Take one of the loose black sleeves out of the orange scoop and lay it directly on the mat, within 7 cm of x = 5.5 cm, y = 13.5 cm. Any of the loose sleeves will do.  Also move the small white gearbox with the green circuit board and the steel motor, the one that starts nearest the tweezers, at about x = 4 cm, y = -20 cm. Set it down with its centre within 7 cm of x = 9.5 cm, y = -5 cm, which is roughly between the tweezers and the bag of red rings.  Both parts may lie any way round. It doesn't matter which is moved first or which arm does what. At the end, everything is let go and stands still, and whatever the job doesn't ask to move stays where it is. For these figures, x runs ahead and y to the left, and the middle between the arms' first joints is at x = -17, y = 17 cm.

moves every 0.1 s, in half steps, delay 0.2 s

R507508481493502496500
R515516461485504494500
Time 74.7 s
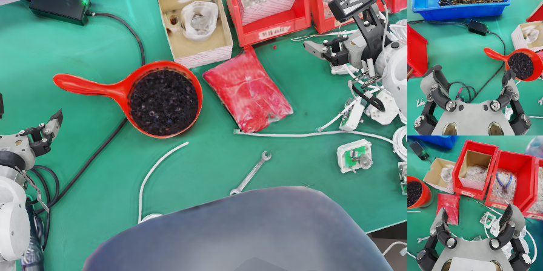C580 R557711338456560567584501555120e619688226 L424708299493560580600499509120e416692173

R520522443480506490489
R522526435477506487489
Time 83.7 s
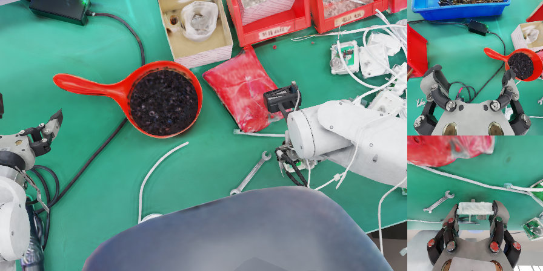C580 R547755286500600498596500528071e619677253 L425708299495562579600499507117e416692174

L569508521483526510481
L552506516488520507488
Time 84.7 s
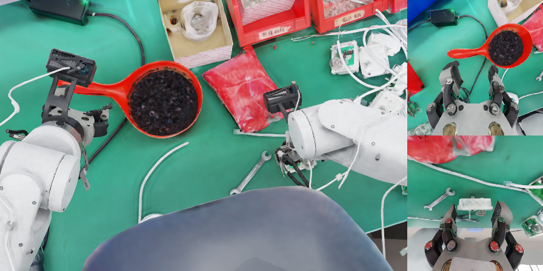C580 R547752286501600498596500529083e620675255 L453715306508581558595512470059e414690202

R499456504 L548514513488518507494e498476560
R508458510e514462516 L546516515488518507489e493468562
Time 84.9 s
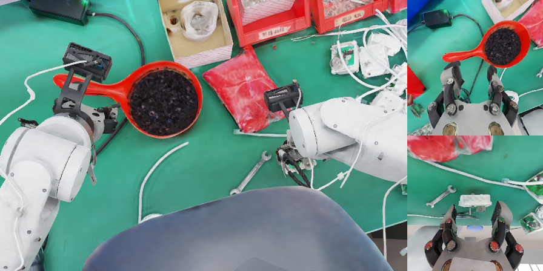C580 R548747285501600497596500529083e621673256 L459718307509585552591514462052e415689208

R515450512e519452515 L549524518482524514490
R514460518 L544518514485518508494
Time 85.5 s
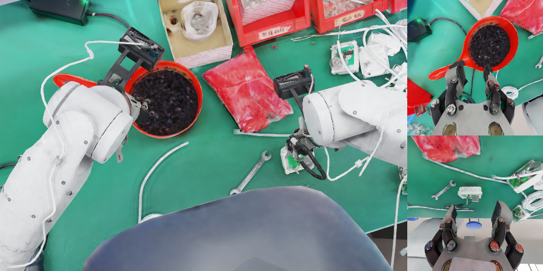C580 R552736290500600498596500529083e625664257 L475725310512593535580512441034e419682226

R526476520e516458502 L530538512482524512491
R523480523 L528530506485518508494e519468545
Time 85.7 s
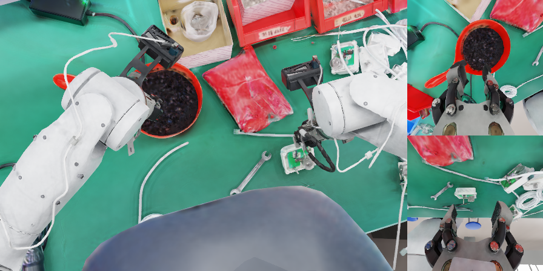C580 R554734291500600497596501529083e626661257 L476727312510595531576513436030e421679231

R520484518 L513524506487516509500e511458544
R522482517 L504528507484524514500
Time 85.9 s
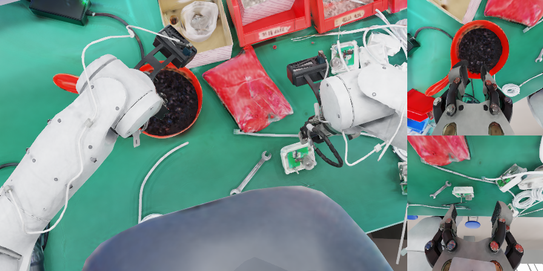C580 R557732294501600498596500529083e627658258 L481731312510597524570510430024e424676236

R517486515 L505520505487516509500
R511488511 L505518504490514508500
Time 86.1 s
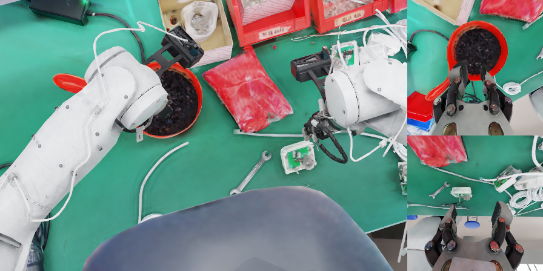C580 R559730295501600498596500530083e628657257 L481734312508598517564509423024e425673239

R511490507 L502524501487516509500e518462534
R514488510e508474500 L504526499485516508500e519456536
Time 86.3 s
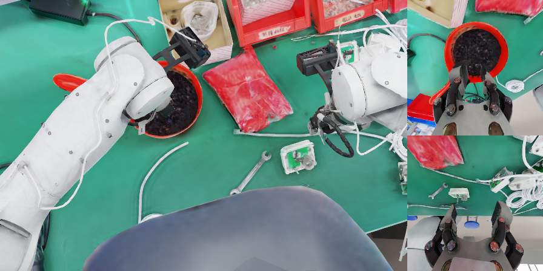C580 R560729296501600498596500529083e629656257 L482735312506599514560508420024e428670242

R509492505e506476502 L492512508493512509500
R505494505 L496512505495508505500
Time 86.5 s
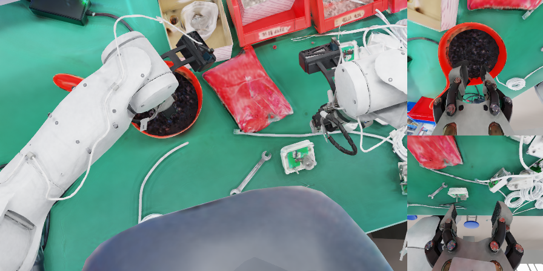C580 R561728297501600498596500529083e629654257 L483738312505600508555504416024e430667245

L502514501495508505500
L502514501493508504500e515472521
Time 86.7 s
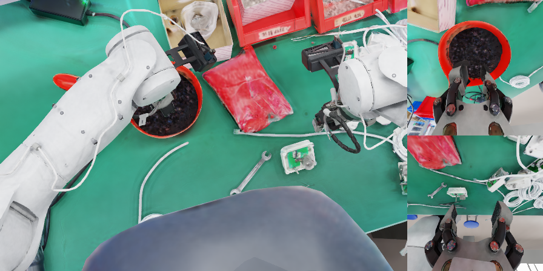C580 R562728298501600498596500529083e629653257 L482739312503600506552504415024e432666247

L500514500493510504500e515466523
L490512508496510507500
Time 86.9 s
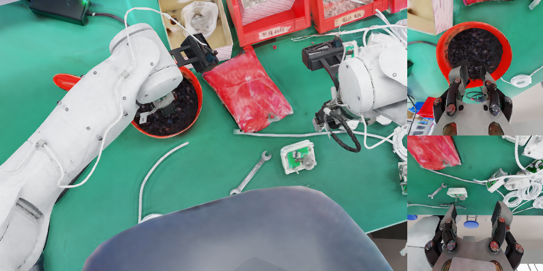C580 R562728298501600499596500529083e629653257 L484741311503600502549501413024e433664248

L495510503496506505500
hold
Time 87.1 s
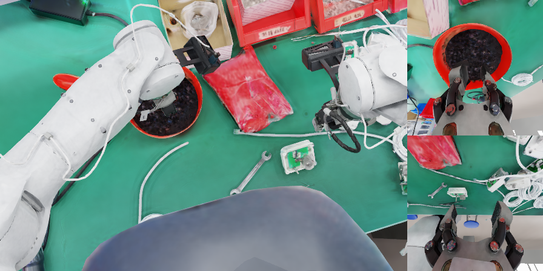C580 R562728298501600498596500529083e629653257 L483742312501600501547501412024e435662250

Re501488502 Le500488506
Re501490502 Le498488506
